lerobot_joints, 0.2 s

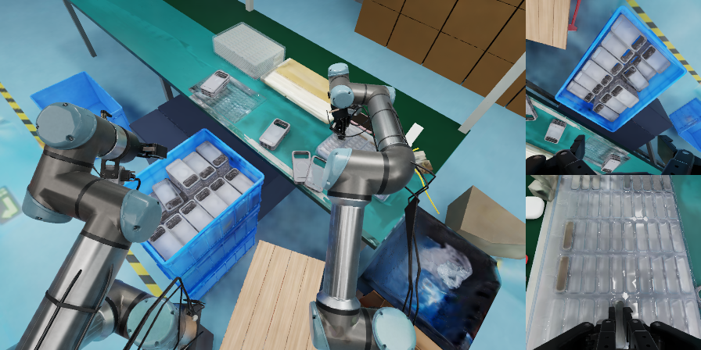R joints 86 -33 42 -87 -106 -49, 787 -303 60, -23 -25 -94, -73 68 0, 13. L joints 71 -127 112 -103 -82 -16, 373 356 420, 48 -2 -88, 2 100 -1, 88. Camera -82 48 1039, 55 0 -84, 3 -100 3
{"right_j1.pos": 85.9, "right_j2.pos": -33.0, "right_j3.pos": 42.4, "right_j4.pos": -86.8, "right_j5.pos": -105.8, "right_j6.pos": -49.4, "right_grip.pos": 15, "left_j1.pos": 71.3, "left_j2.pos": -126.7, "left_j3.pos": 111.7, "left_j4.pos": -102.9, "left_j5.pos": -82.4, "left_j6.pos": -15.6, "left_grip.pos": 100}

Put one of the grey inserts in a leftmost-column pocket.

{"right_j1.pos": 85.8, "right_j2.pos": -32.9, "right_j3.pos": 42.9, "right_j4.pos": -87.2, "right_j5.pos": -105.8, "right_j6.pos": -49.5, "right_grip.pos": 14, "left_j1.pos": 71.3, "left_j2.pos": -126.7, "left_j3.pos": 111.7, "left_j4.pos": -102.9, "left_j5.pos": -82.4, "left_j6.pos": -15.6, "left_grip.pos": 100}
